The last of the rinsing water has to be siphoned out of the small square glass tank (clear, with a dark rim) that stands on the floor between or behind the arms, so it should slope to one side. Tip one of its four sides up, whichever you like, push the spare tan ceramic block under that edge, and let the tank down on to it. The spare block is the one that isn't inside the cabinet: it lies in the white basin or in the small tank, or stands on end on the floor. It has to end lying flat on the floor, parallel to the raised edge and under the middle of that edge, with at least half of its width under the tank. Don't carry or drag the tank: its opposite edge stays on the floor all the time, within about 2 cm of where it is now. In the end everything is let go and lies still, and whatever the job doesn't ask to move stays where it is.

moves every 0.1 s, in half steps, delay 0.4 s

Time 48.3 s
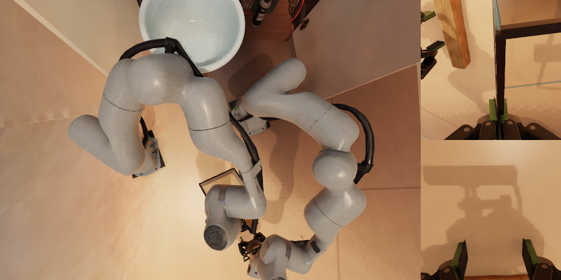C585 R568743128500600500410500457066e606632233 L550704174543590487458532585005e481612289

R482500534510500503500 L499504502
R472500553513500506500 L499504502
R463498569516500508500 L499504502
R460496578517498510500 L499504502
R459496587519498511500 L499504502
R461498591521498512500 L498504503
R462498594521498512500 L498504503
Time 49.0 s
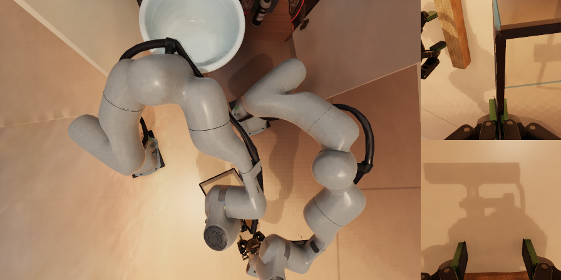C585 R567743131500600502409501458066e606632233 L550704174543590488458532585005e481612288

R461498596522498513500 L498504503
R459498594521498515500 L496504502
R468498576516498512500 L496504502
R468498572514498511500 L497502501
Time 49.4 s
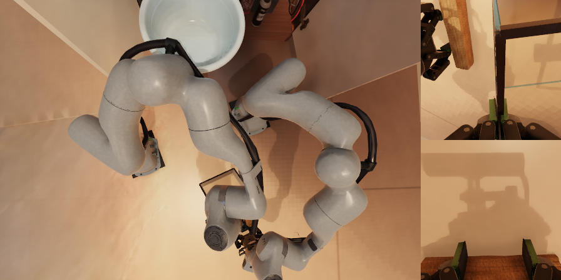C585 R562743139498600509409501458066e607630234 L550704174543590488458532585005e481612288

R470498568515496509500 L497502501
R470498568515496509500 L497502501
R473498561515496509500 L497502501
R475498557513498510500
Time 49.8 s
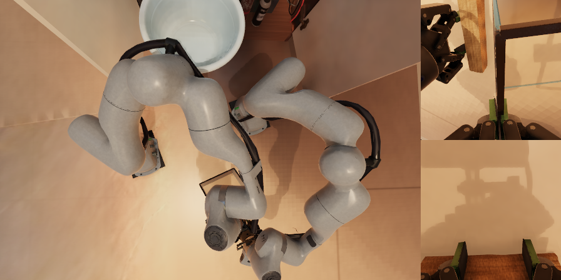C585 R558743147494599515409501459066e609628236 L550704174543590488458531585005e481612288

R477498554513498510500
R477498554513498510500
R477498554513498510500
R477498554512498507500
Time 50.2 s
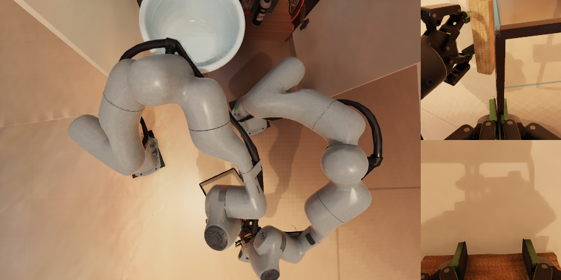C585 R556743152493598519409501458066e609628237 L550704174543590488458531585005e481612288

R479498550512498507500
R482498545510498506500
R482498541509496508500
R484500537509496508500
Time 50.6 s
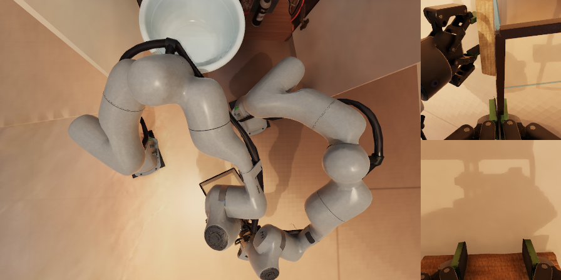C585 R555743154491597520409501458066e610627237 L550704174543590488458531585005e481612288

R485500536509496508500
R486498534508496507500
R490498529506498506500
R493498519
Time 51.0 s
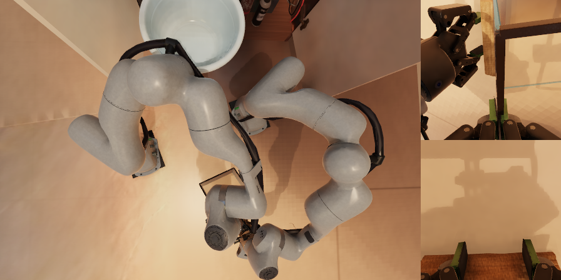C585 R554743156491597522409501459066e610627238 L550704174542590488458531585005e481612288

R497498510
hold
hold
R499500495
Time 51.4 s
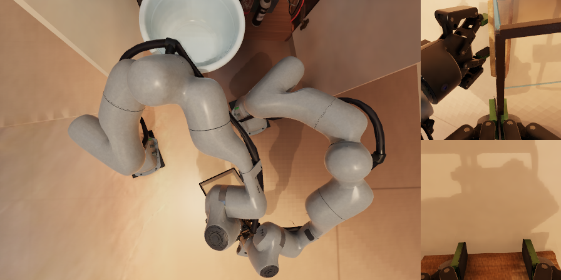C585 R553743160488596524409500458066e611627238 L550704174542590488458531585005e481612288

R499500495
R499500495
R500500496
R500500496
R500500496
R500500496
R500500496
R506500483
R511500470
R516488463 L499500497
R515478460 L499502497
R515450464 L501506494503500502495
R511434470 L502508492
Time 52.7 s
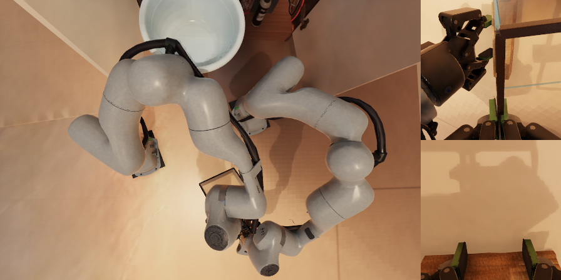C585 R553743161488596525410499457066e612627239 L550704174542590488458531585005e481612288

R510436476 L505508491506500501495
R511436481500506500500 L508508491508500502495
R514444485500506500500 L511510490508500502495
R512450488502506501500 L515508490508498502495
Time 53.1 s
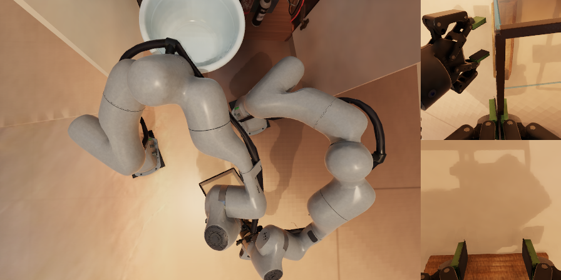C585 R554739156487596524411499455066e611626239 L549705174542590488458531585005e481612288

R513460489502506501500 L517506492507498500495
R512466491502506501500 L519504493507498500495
R512470491501506503500 L519504493507498500495
R510472492501506503500 L519504493507498500495
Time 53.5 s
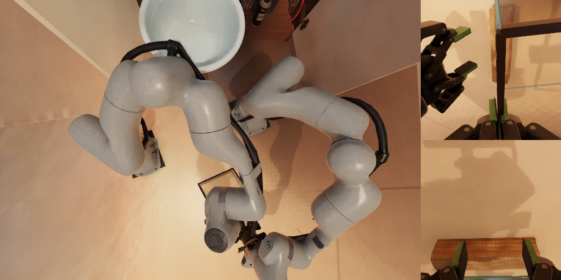C585 R554731154488596524411500455066e610623239 L548706173540591489458529586005e482612287

R510472492501506503500 L518504494507498500495
R511476493501506503500 L518502494507498500495
R511480493501506503500 L518502494507498500495
R512486496 L519504493509498501495
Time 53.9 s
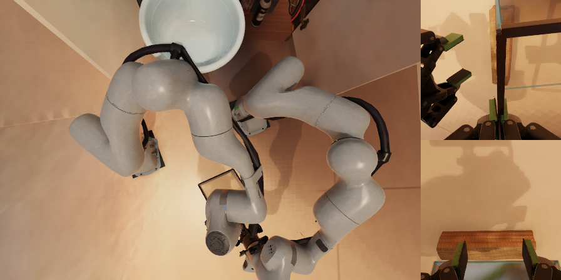C585 R555726153488596525411501455066e609622240 L549707173539591491458527587005e483612285

R512490496 L519504493509498501495
R509492496 L519504493507500500495
R509492496 L518500494505500499495
R508492495 L518500497
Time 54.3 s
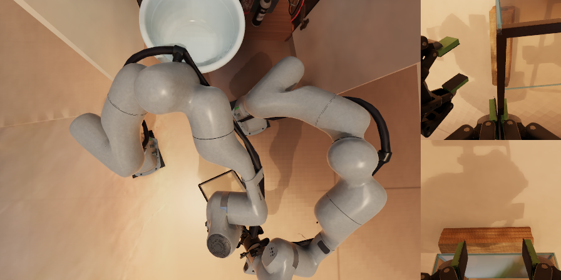C585 R555724153488596525411501455066e609621240 L549708172538592493457525587005e485613284

R505494496 L518500497
L518500497
L518500497
R497504501 L518500497
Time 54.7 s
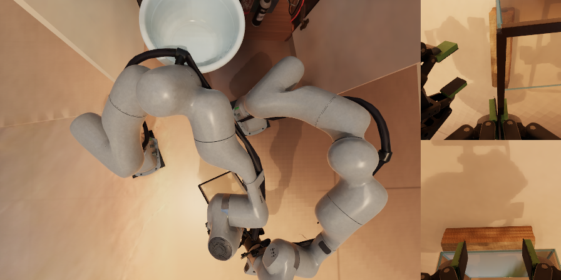C585 R556723153488596525410500457066e609621240 L549708171538592494457523587005e486613282

R497504501 L514500499
R497504501 L509500501
R496504500 L503502502
R496504500
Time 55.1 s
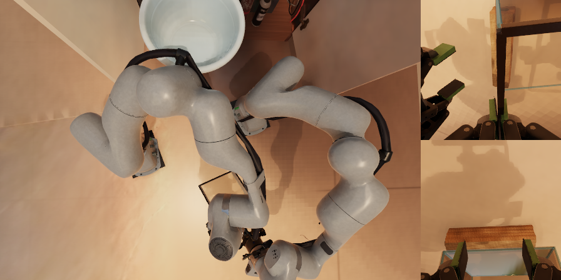C585 R557722152488596525409500458066e609621240 L550708171538592494457523587005e486613282

R496504500
R496504500
R496504500
R497504501
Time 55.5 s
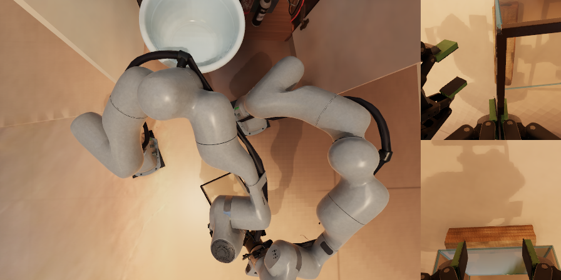C585 R557722152488596525409500458066e609621240 L551708171538592495457522588005e486613281

R498502499
hold
hold
hold
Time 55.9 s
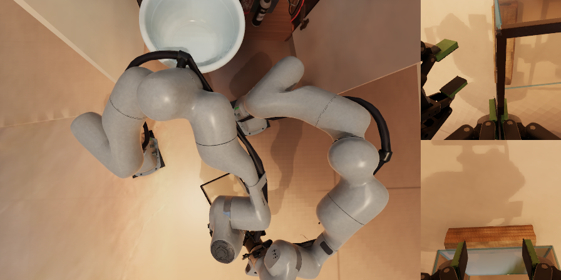C585 R556723152488596526409500458066e609621240 L551708171539592495458522588005e486612280

hold
L499502502500498500540
L499502502500498500540
L499502502500498500540
L498498499500498500538
L497492493498500499525
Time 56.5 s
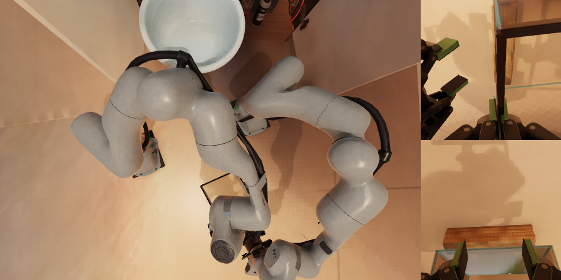C585 R556723153488596526409500458066e609621240 L551708171539592495458522588005e486612280

L498492492498500499513
L497492493
L498492496
L498494499
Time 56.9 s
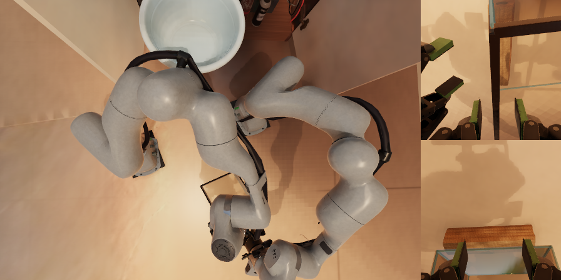C585 R556723152488596526409500458066e609621240 L552709172538592496457521588047e486612280

L500496500
hold
hold
hold
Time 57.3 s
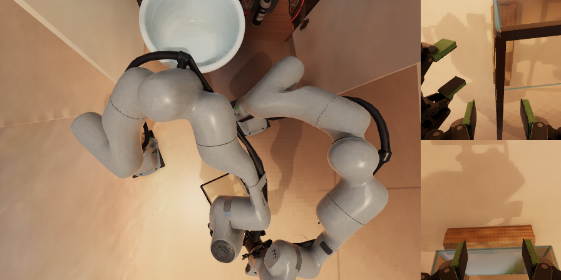C585 R556723152488596526409500458066e609621240 L551709171538592496457522588055e486612280

hold
L493486503
L488472504
L477448507
L467432513
L462430517
L463436519505504499500
L467452520506504501500
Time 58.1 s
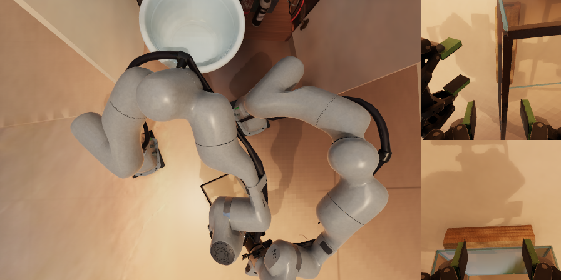C585 R556723152488596526409500458066e609621240 L551706170539592495457523587055e486611280

L471464517506504501500
L479482515505504503500
L485494514503504502500
L490502513
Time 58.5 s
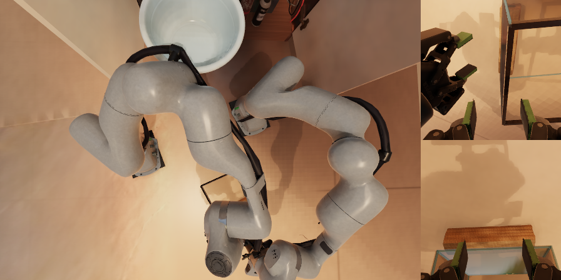C585 R556723152488596526409500458066e609621240 L547694170539592495456524586055e481608282

L492506514
L493506512
L493504512
L492504509
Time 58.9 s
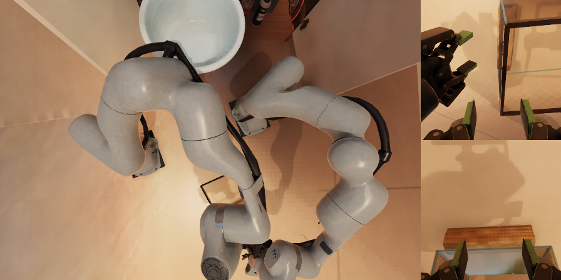C585 R556723152488596526409500458066e609621240 L545690170540592496455523586055e479606283

L494502506
hold
hold
hold
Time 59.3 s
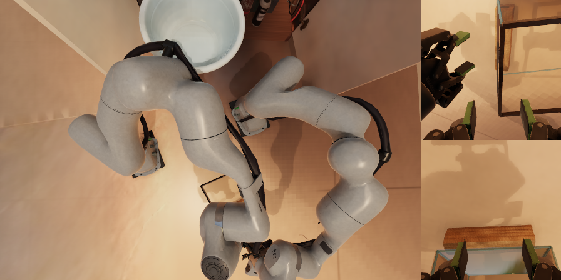C585 R556723152488596526409500458066e609621240 L544691171539592496456522587055e479606284

hold
hold
hold
hold
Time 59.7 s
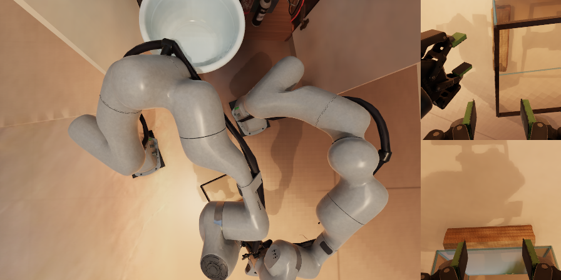C585 R556723152488596526409500458066e609621240 L544691172539592496457522588055e478606284

hold
hold
hold
hold
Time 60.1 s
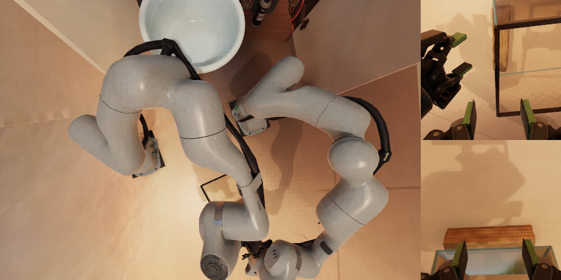C585 R556723152488596526409500458066e609621240 L544691172539592496457522588055e478605284

hold
hold
hold
hold
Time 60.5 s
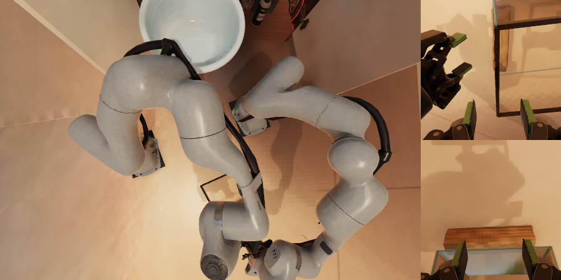C585 R556723152488596525409500458066e609621240 L544691172539592496457522588055e478605284

done
